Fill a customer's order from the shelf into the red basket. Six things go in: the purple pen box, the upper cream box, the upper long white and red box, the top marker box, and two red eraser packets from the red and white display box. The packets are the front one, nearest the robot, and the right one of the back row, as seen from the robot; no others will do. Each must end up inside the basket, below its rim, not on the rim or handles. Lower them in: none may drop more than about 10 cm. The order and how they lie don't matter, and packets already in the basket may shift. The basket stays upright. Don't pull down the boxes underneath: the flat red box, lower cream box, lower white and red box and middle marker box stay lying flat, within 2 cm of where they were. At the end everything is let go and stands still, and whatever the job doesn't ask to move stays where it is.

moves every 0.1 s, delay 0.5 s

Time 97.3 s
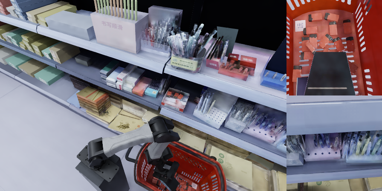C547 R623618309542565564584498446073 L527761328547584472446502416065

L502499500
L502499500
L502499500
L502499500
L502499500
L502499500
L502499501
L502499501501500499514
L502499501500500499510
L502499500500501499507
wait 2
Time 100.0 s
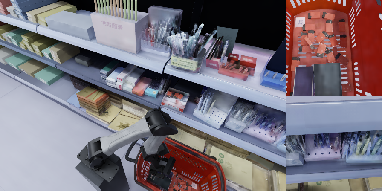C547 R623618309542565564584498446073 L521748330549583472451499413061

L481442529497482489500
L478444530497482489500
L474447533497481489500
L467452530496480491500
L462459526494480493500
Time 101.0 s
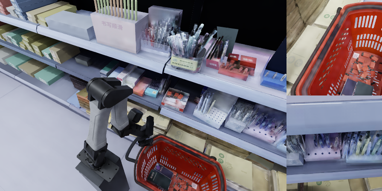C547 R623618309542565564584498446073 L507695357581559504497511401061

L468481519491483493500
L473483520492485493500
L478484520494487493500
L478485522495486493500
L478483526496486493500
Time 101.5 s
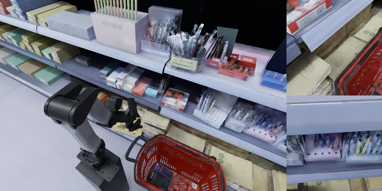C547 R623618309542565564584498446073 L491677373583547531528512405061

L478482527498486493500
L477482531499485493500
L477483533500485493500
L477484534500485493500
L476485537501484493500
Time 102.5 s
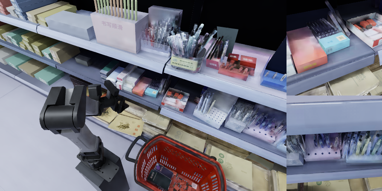C547 R623618309542565564584498446073 L470663396571535561564504423061

L477492532503485496500
L480493526502487496500
L483495523501488497500
L484495521501489497500
L485497518501490497500
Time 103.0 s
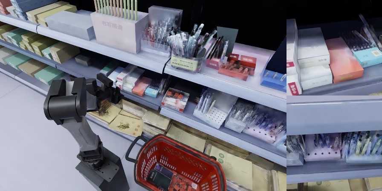C547 R623618309542565564584498446073 L462658410560528575577502437061

L486499515500491498500
L487500514500492498500
L487499514500493498500
L487500513500493498500
L488501512499493498500
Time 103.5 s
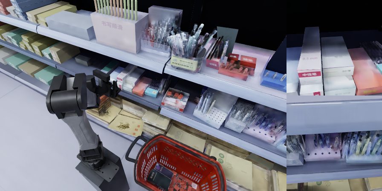C547 R623618309542565564584498446073 L457655418552523582584502446061

L491502509499494498500
L492502507499495499500
L493503506499495499500
L494503505499496499500
L494503505499496499500
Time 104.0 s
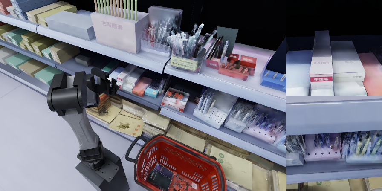C547 R623618309542565564584498446073 L454654422548521585587502450061

L494504504498496499500
L495503504498497499500
L496502503
L498501501
L499502499
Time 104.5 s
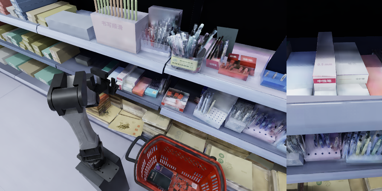C547 R623618309542565564584498446073 L453654422547521586587501451061

L500502499
L500502499
L501502498
L501502499
L501502499
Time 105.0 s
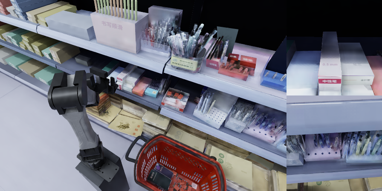C547 R623618309542565564584498446073 L452654424545521587589500454061

L501502499
L500502499
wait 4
L506501508
L511501516
L516501526
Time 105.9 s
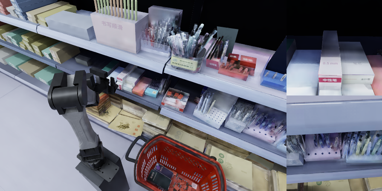C547 R623618309542565564584498446073 L452655424545522587589500454061

L520500531
L517499528
L513500524
L510500519
L510500518
L511500516
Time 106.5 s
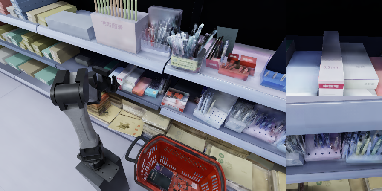C547 R623618309542565564584498446073 L455656429545522587589500454061

L511500514
L508501508
L506502504
L504502501
L504501500
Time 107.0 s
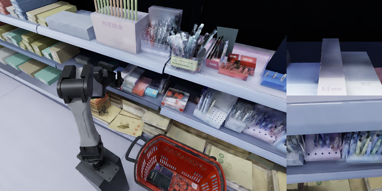C547 R623618309542565564584498446073 L459656439545522587589501454061

L504500500500501499491
L504500500500501499491
L504500500501501499481
L503499501501501500481
L502498501501501500481
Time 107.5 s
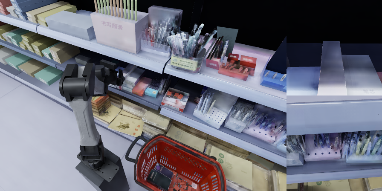C547 R623618309542565564584498446073 L460656441544522587589501455061

L501498501501500500483
L501498501501500500491
L501498501501500500484
L501498501501500500491
L500498501501500500491
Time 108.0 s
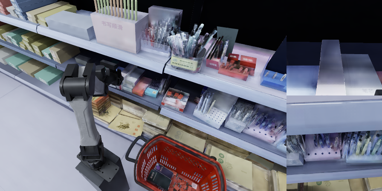C547 R623618309542565564584498446073 L461657441544523587589500455034

L498493500501500500491
L496488498
L495482496
L494476494
L496477494
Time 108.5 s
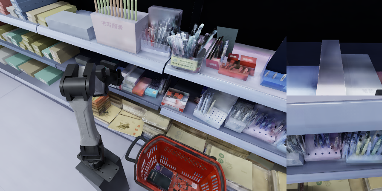C547 R623618309542565564584498446073 L461657441544523587589500455033

L497479496
L496481498503500500490
L496482499504500500490
L496481499504500500490
L497482500504500500490
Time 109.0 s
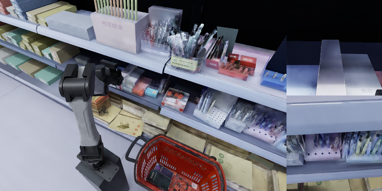C547 R623618309542565564584498446073 L461656440544524587589499455033

L498487500504501500490
L500494500
hold
hold
hold
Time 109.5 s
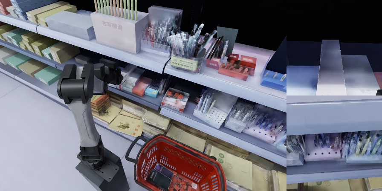C547 R623618309542565564584498446073 L460653440544524587590499455033

hold
hold
L494497488
L488492475
L487489462500503501490
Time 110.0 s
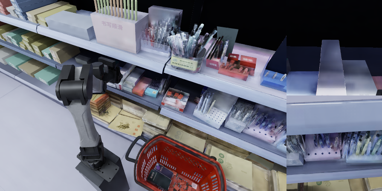C547 R623618309542565564584498446073 L460650440544522587589499455033

L489484458501506501490
L495485456500510501490
L500496466498509501490
L508507462495513501490
L514513458494516501490
L515515454493518500490
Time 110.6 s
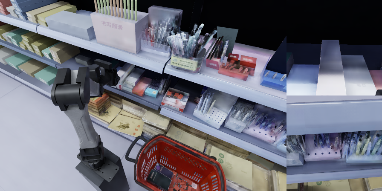C547 R623618309542565564584498446073 L456648432544521587589500455033

L517511452494520501490
L520509451495522501490
L520510456495520500490
L521513453494521500490
L521515450493522500490
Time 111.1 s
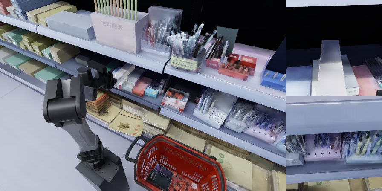C547 R623618309542565564584498446073 L456643419554519582583503444033

L518514453492519500490
L521514450492521499490
L522516448492522499490
L520514452492520499490
L522512452493520499490
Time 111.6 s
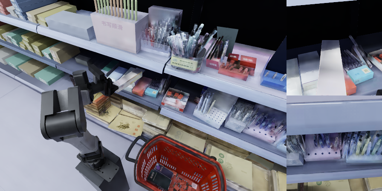C547 R623618309542565564584498446073 L461641405571520568568505427033

L524510452495521500490
L525509453496521500490
L527513451495521500490
L529516451495520500490
L529519451494519500490
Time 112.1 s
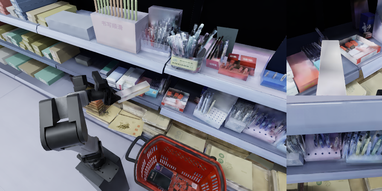C547 R623618309542565564584498446073 L466645390583525549550504414033

L529524453493518501490
L528529454492516502490
L528531456493515504490
L518524469495510504490
L517525476497508506490
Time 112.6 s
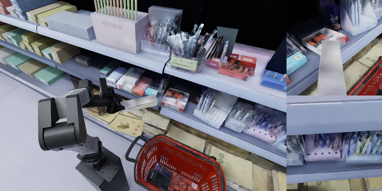C547 R623618309542565564584498446073 L474649377591530529529507404033

L518528481497507507490
L522535477497508508490
L516528482495505506490
L514529488496503507490
L516532490497503508490
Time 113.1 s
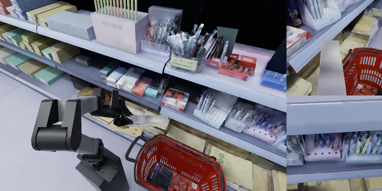C547 R623618309542565564584498446073 L485658362594533508507505400033

L521539485498504509490
L515532487497502508490
L514531493498500508490
L517531498501500507490
L521538494501502508490
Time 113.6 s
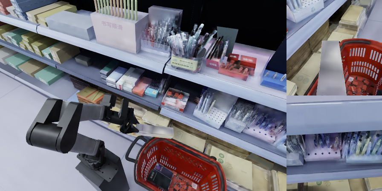C547 R623618309542565564584498446073 L493668355592540498495506400033

L515531492500501507490
L515530496501499507490
L518529498503500506490
L521537494502501508490
L517528496501500506490
